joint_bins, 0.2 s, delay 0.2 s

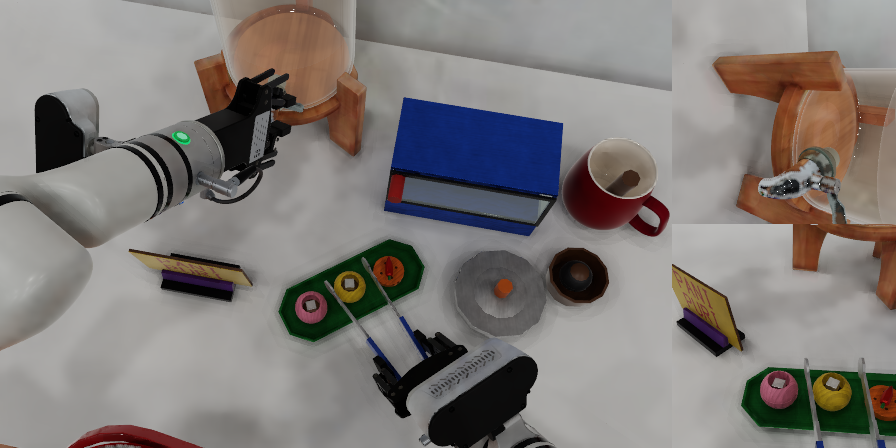R joints -21 110 -130 -109 -157 -36 163, 271 -80 53, 54 46 -71, 64 -76 0, 44. L joints -20 -120 104 107 165 64 -288, 460 72 190, 70 -35 -61, 62 -11 78, 24. Camera 115 -27 754, 39 5 -92, 12 -99 0

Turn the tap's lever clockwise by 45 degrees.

131 128 126 141 131 139 126 183 125 138 137 128 127 125 113 99
